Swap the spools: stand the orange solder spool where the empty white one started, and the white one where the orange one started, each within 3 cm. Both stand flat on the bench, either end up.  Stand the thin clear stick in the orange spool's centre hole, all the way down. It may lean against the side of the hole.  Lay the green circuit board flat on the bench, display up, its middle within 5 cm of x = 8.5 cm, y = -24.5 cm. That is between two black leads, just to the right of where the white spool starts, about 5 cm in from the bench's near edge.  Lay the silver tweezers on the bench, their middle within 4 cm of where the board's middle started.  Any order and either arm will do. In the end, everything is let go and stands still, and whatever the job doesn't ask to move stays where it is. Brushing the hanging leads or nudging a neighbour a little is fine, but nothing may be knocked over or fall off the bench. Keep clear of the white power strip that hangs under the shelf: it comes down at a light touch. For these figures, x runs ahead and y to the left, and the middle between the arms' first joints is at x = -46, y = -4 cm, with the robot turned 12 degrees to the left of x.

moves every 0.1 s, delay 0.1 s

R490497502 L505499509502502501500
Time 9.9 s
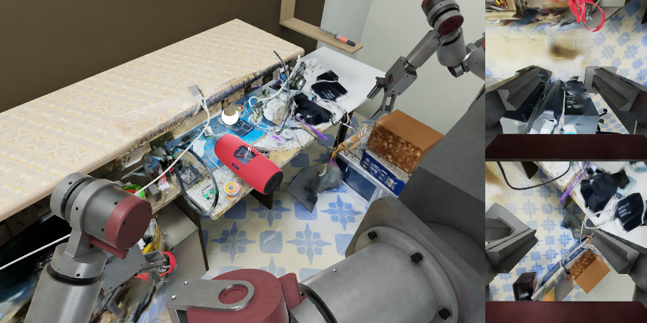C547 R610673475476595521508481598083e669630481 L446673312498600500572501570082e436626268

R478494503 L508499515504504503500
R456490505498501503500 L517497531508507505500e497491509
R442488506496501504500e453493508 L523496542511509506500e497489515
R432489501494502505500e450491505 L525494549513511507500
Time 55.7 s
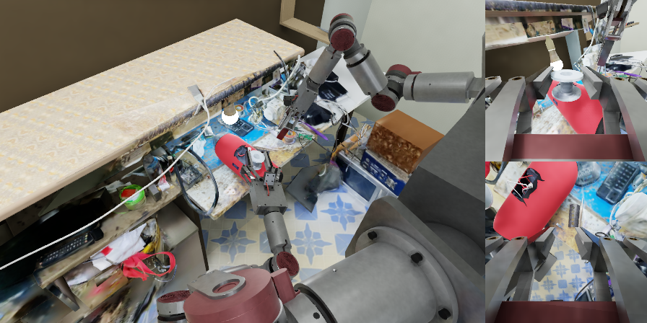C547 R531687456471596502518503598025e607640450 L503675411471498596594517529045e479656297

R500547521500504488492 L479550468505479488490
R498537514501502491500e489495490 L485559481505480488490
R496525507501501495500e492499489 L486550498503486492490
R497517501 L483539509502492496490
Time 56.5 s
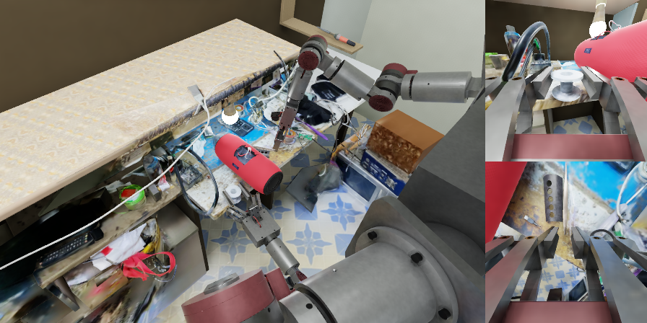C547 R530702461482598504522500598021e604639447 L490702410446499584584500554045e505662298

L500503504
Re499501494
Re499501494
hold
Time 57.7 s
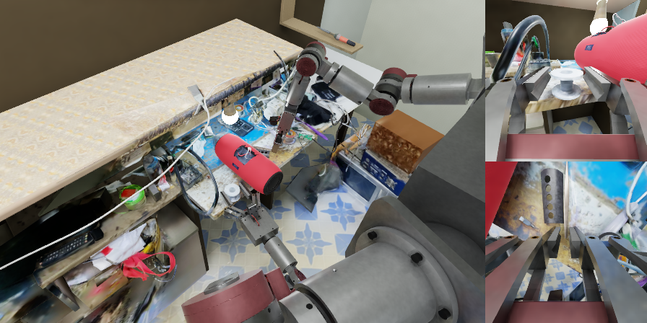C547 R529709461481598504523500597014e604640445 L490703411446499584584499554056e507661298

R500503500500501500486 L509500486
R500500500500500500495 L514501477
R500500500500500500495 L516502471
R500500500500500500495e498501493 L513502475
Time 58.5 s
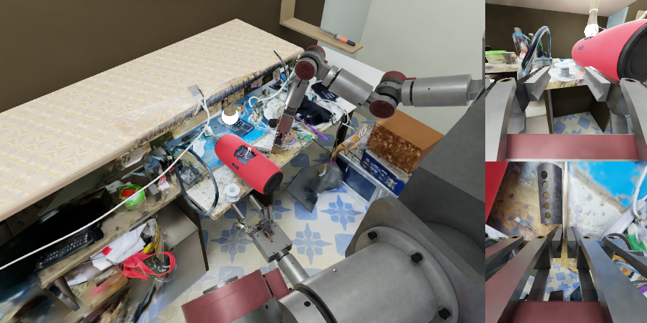C547 R529710461482598505524500597007e604641443 L499703398447499585585500553056e506664293

hold
hold
hold
hold
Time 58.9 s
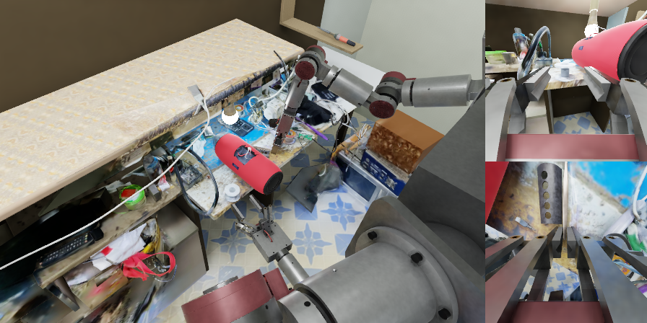C547 R529710461482598505524500597007e604641443 L499703398447499585585500553056e505664292

R502491500 L506495497495503502496
R504482499 L513490495490506503500
R507467495504491504495 L511480496487508503491
R509455492508483508495 L510474498484510504493
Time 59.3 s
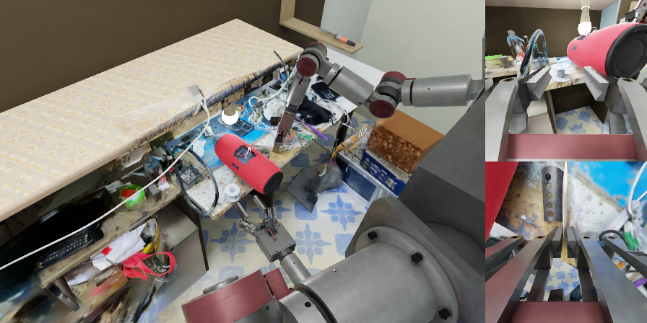C547 R529701460479598506518498598007e605642443 L504699397454509588588511545051e494663291

R506454481511476510495 L506466503481514504488
R500455471513470512495 L503461507480516505492
R491462460514468513495 L498455511480518505487
R485469455514469513495 L498453513478521506491
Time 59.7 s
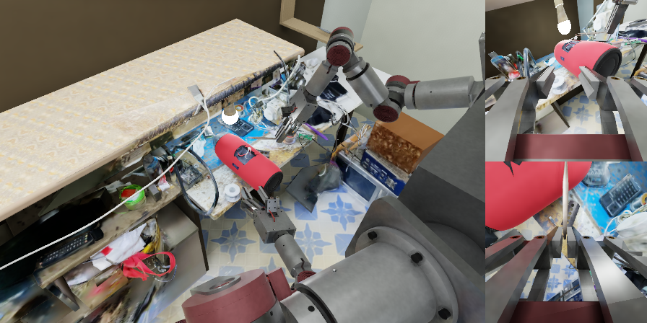C547 R529683449459591510479480596007e610646443 L507684399473533590594530517037e474655293

R485476458512473512495 L498455514481520505489
R486481465510477510495 L497459515484518504493
R491488476507484507495 L497466514485518505500
R494492485504491504495e502505493 L498468514486518504500
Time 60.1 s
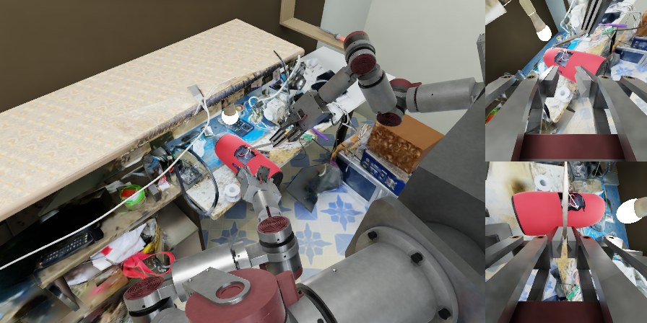C547 R523674433443582506451461578007e612650442 L507668404498559581589537475027e456634304

R498497493502496502495e500504492 L498473515486518504500
R499499497 L499474516486518504500
L500478517486519504500e492447521
L502481518486520504500e502451524
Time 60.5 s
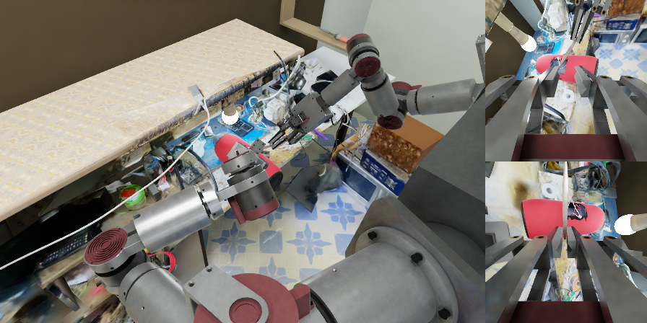C547 R523674432442581505450459577007e612650440 L506661409512574566576536446027e450615312

L505490518486519503500
L507494519486518502500
L508500514491511501500
L508504510496505500500
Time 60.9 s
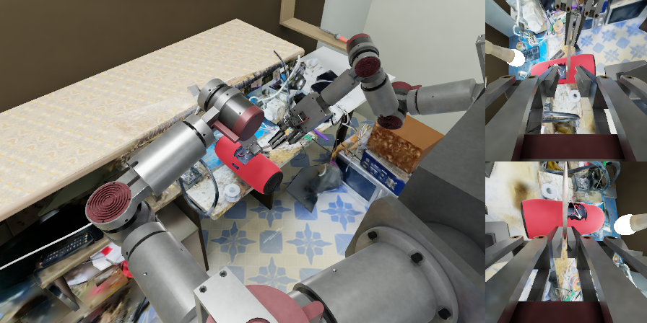C547 R523674432442581505450459577007e612651440 L507658416523584548559527424027e453601321

Re499502494 L504506504498503501500
Re499502494 L502501502
L502500500
L501500500
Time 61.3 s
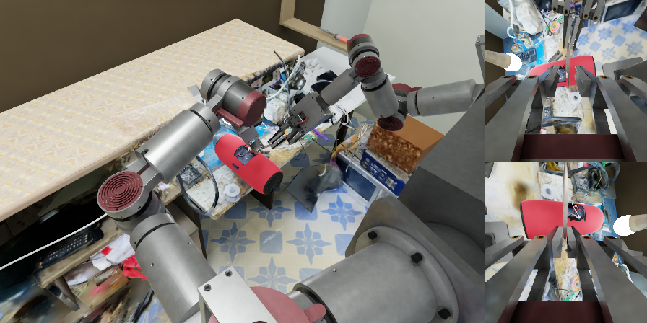C547 R522673432442581505450459576007e612651439 L508660417524586546557526422027e456600324

hold
L501506502500500499500
L503513503500501498500
L504517505
L505517507
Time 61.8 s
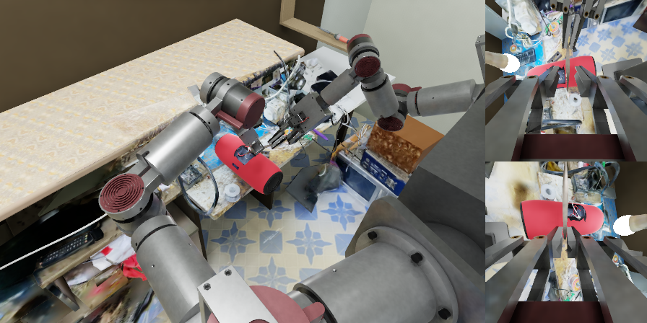C547 R522673432442581505450459577007e612651439 L509664419525585546557525422027e457602324

L505515507
L505513506
L503508503500500500473
L502503500500500500473
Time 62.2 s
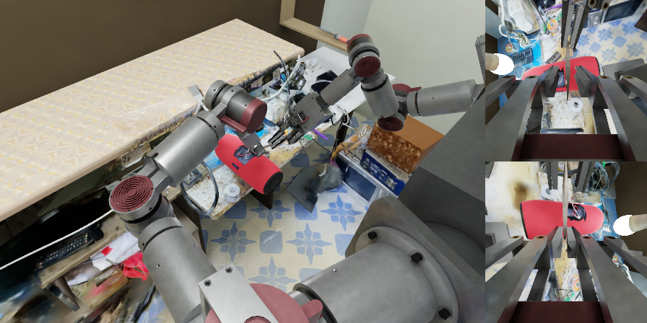C547 R522673432442581505450459577007e612651439 L511669421525585546557525422015e459604325

L500500500500500500485
L500500500500500500493
L500500500500500500493
L500500500500500500493
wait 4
R500500500500500500515
R500500500500500500515
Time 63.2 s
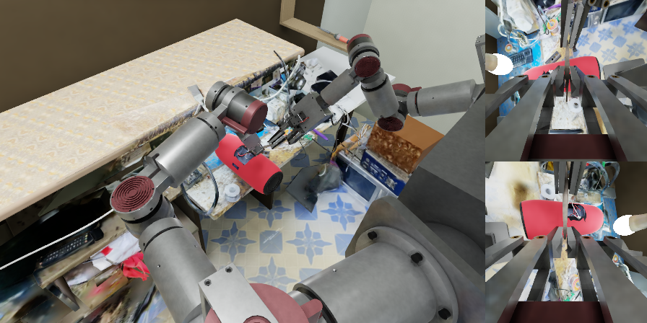C547 R522673432442581505450459577008e612651439 L511669421525585546557525422008e459604326

R500500500500500500512
hold
hold
hold
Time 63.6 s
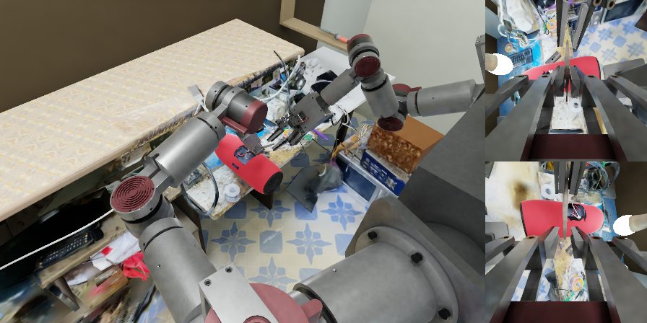C547 R522673432442581505450459577020e613652438 L511669421525585546557525422008e459604325

hold
R507492500500502501500
R514484499499503503500
R515492499498514513506 L492501494500498499493
R514504501497525522506 L483502487500496497493
R516521502496529525500 L466504476500492495493
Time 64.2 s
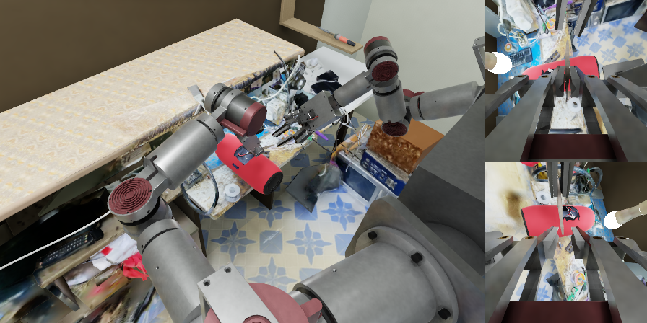C547 R527669432430569517475454585024e624658433 L508670419526585546559524423008e455606321

R516528505496530527500 L455504468501489493493
R518534510497528524500 L446506463501488492493
R518535514498525521500 L443508460500487491493
R516533519499522519500 L442510459500486490493
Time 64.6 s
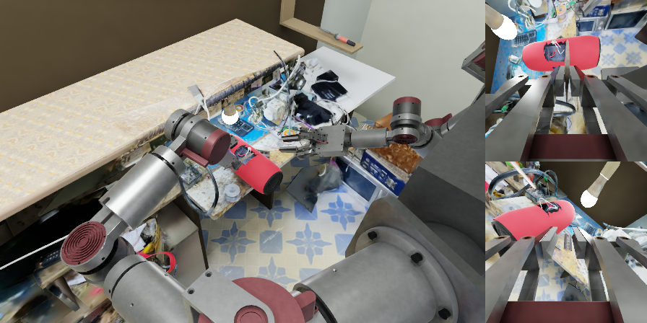C547 R533680438422541547532461587025e653670417 L489671404528581552573518434008e442612301

R515532518500519517500 L443511459501486490493
R513530520500518515500 L443519461501484490493
R511528521500518514500e491499486 L444526463500483489493
R509525523499518516500e475500492 L465543486500487491493e504524466
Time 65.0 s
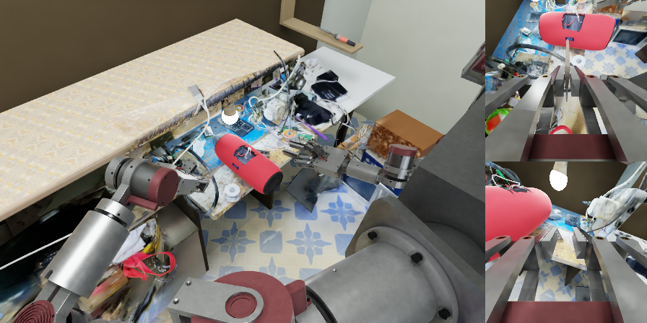C547 R539693447431524568564477574025e660670406 L468677389528575560587506451008e435619279

R506522525500519517500 L485557509500489493493e512532495
R502520524500518516500 L506553527499494495493
R496515523500517515500 L511541537499498498493
R492508519500510509500 L514527533
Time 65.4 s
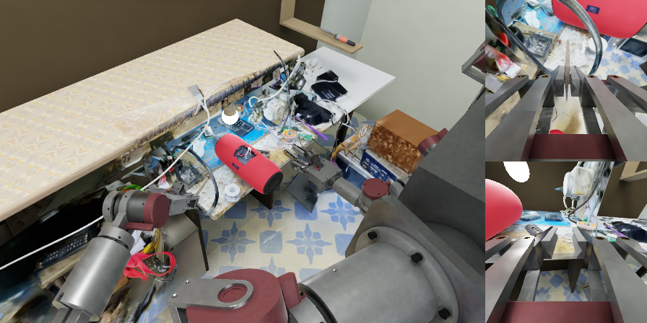C547 R542704459448511585585497553025e646669403 L464697398526574562592500461008e439628278

R488501513501503503500e472495509 L512520524
R493500507e486498510 L510518518
R496498504 L509518516
L507513512
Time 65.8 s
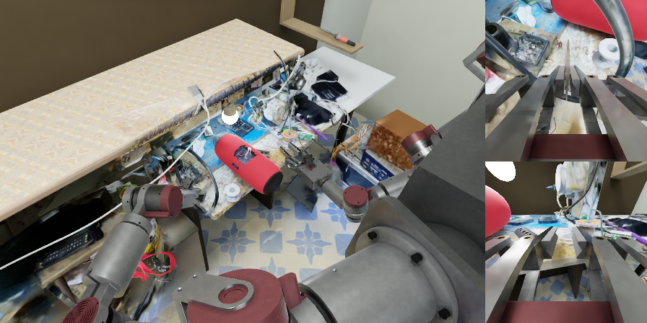C547 R539704461450509586586498551025e637668404 L467705407526574562592500461008e444632287

L506509508
L503504504
L501501501
hold
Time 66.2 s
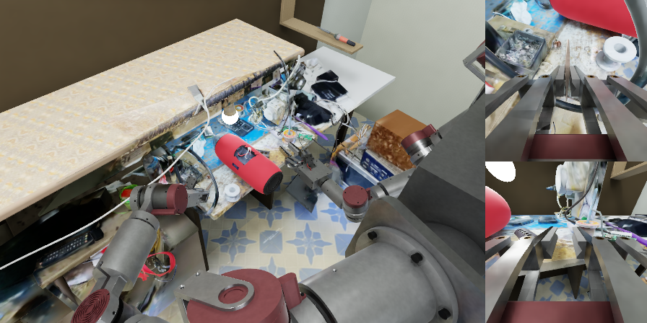C547 R539704461450509586586498551025e636667404 L469708409527574562592500461008e445633290

hold
R495502506501500501500 L500500500500500500514
R490504513502499502500 L500500501500500500512
R488502516503499502500 L497492494500500500509
R488502517503499501500 L495484488
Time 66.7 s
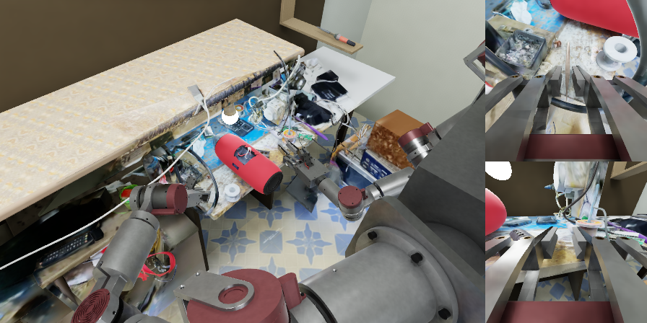C547 R536705466449506586586499551025e633667406 L469707408527573562592500460017e444632288

R489501514 L489483478
R490500513 L486483471
R494500507 L483490461
R498499502 L481496455
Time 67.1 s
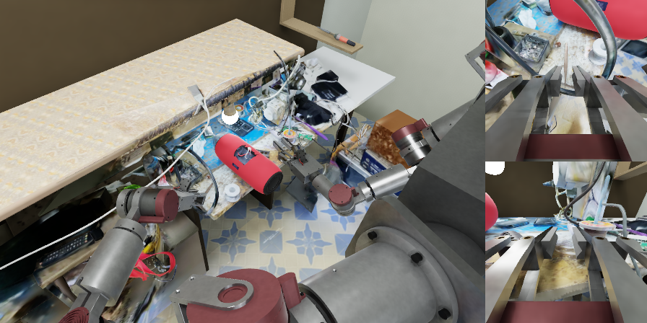C547 R533706471449504586586498551025e629665407 L465699397527573563592501460017e440630279

L484501463
L488501473
L495500487
L497501495
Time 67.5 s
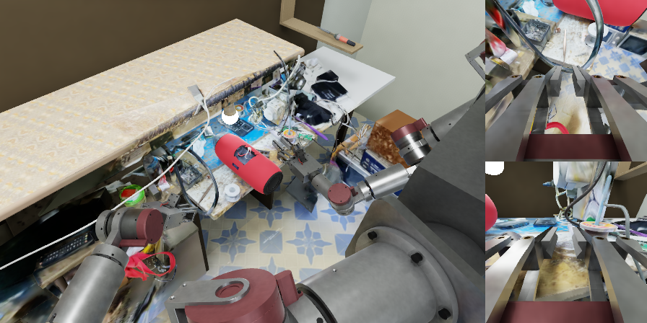C547 R533706471449504586586499551025e628665408 L460699386526574562592501461017e438628268

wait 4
R503501502500501500500
R507501504499502500500
R508501504499503500500
R509501505500503500500
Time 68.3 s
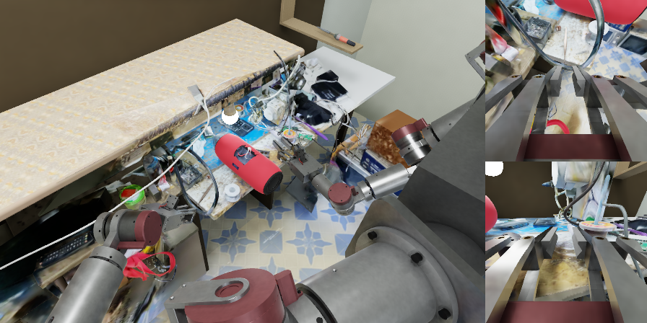C547 R534706472450505587587500550025e629665408 L460699386526574562592500461017e438627267

R508500505500503500500
R508500505500503500500
R504500503
hold
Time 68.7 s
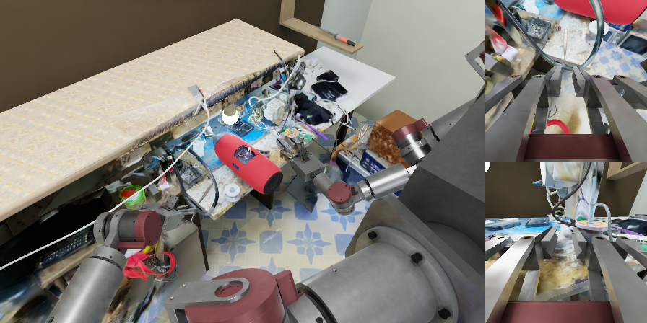C547 R537706474453505588588499547025e629665408 L460699386526574562592500461017e438627267

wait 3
R499500503
R497500506
R497500507500501500500
R496500508
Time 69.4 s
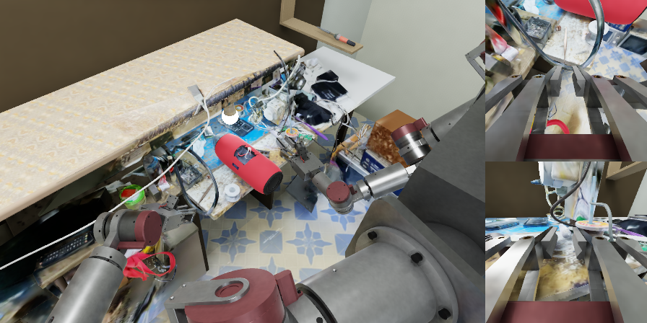C547 R537706476454505589589499546025e627665408 L460699386526574562592500461017e438627267

R495499507500502500500
R496499507
R496498503500500500486e495498504
R499500501500500500486
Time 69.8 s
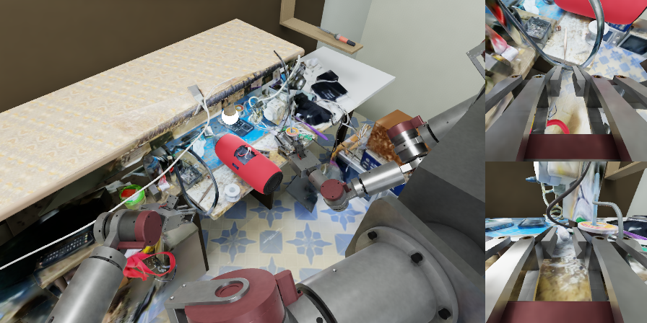C547 R535707478456506589590499545021e624663408 L460699386526574562592500461017e438627267

R500500500500500500490
R500499500500500500493
R500500500500500500494
R500501501500500500494
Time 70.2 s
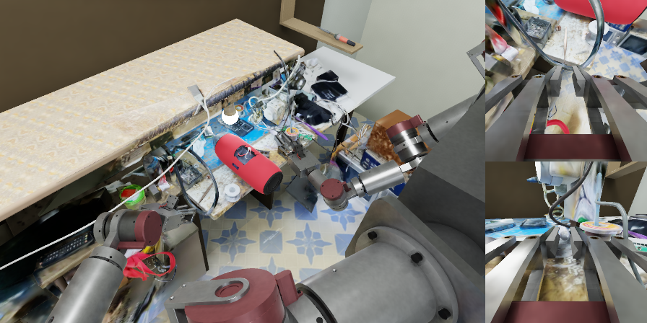C547 R535706478456505589590499544018e624663409 L460699386526574562592500461017e438627267

R500500500500500500504
hold
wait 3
R502500495
R503500490500499500500
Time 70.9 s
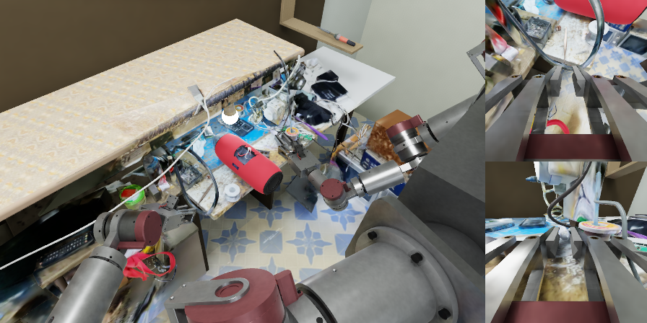C547 R535706478456505590590499544018e625664409 L460699386526574562592500461017e438627267

R503500488500497500500
R503501487500496500500
R504502488501497500500
R503501488501497500500
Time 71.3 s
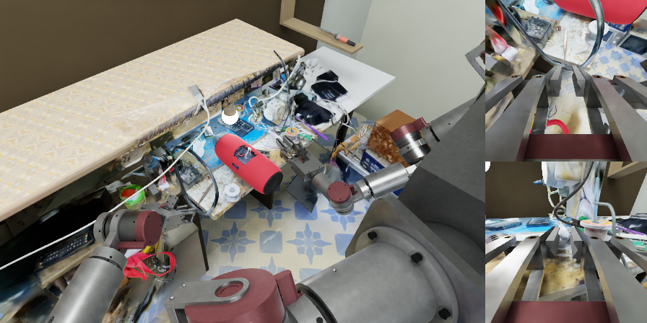C547 R536706472452505587588499548018e629666409 L460699386526574562592500461017e438627267

R501500492500498500514e509504504
R501501498499499500512
R501500501500500499508
hold
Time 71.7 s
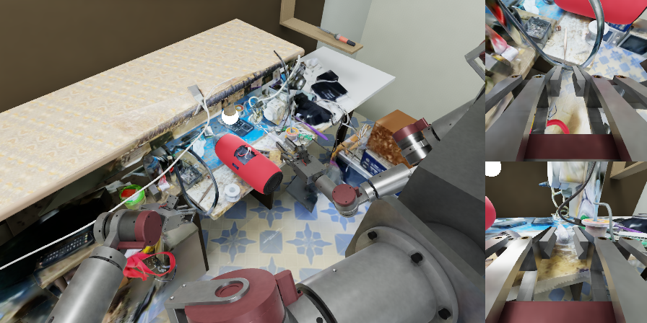C547 R536706470450505586587500550028e631667409 L460699386526574562592500461017e438627267

hold
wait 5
R504498492
R509496485
R515493477498500500500
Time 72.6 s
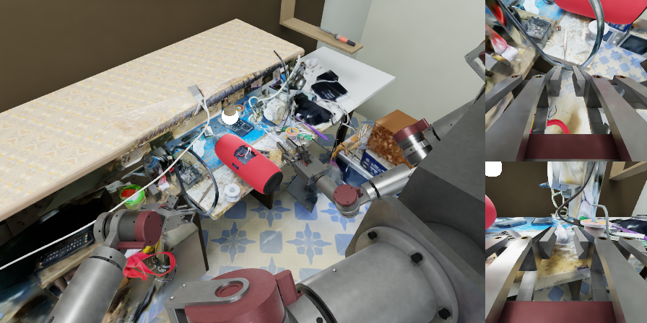C547 R539705466450505586587499550028e635668408 L460699386526574562592500461017e438627267

R518490472496499499500
R517492477496499498500
R514494483497500499500
R508497492
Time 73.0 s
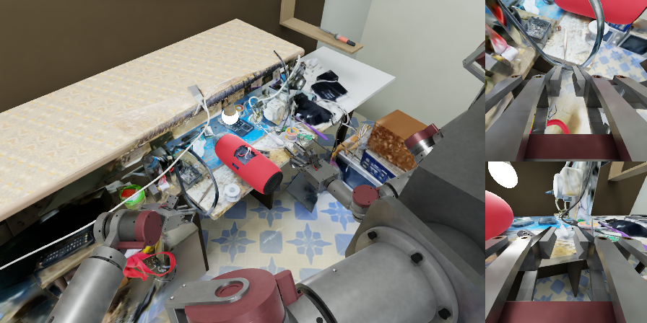C547 R544701458449510586586500551028e641669406 L460699386526574562592500461017e438627267

R503500497
hold
hold
hold
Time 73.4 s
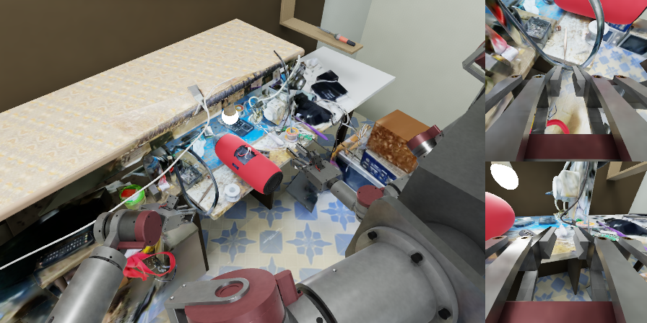C547 R544701457449510586586500551028e643669406 L460699386526574562592500461017e438627267

hold
hold
hold
hold
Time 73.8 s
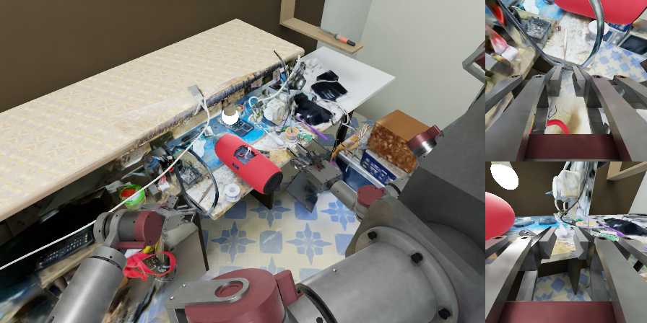C547 R544701457449510586586500551028e643669406 L460699386526574562592500461017e438627267

hold
hold
hold
hold
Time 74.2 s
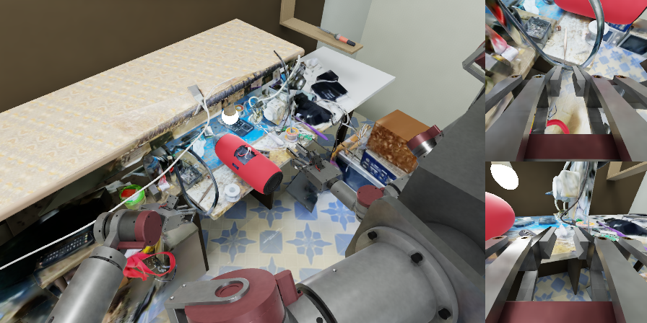C547 R544701457449510586586500551028e643669406 L460699386526574562592500461017e438627267

hold
hold
hold
hold
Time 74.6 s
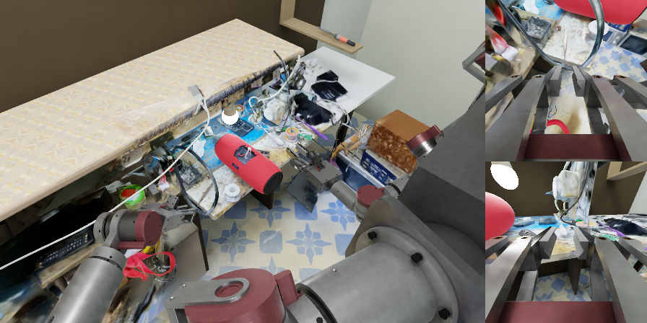C547 R544701457449510586586500551028e643669406 L460699386526574562592500461017e438627267

done
